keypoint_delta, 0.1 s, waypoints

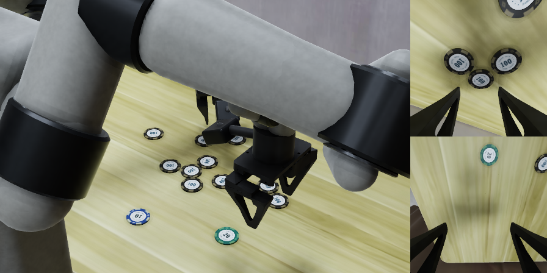R 94 633 737, 1 100 -2, 62 1 79, 89. L 32 736 1118, -1 99 14, -100 0 -8, 54. Camera 768, 0 57 82, 100 0 0

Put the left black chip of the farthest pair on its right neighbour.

R501501498 L499506500505499500496500500
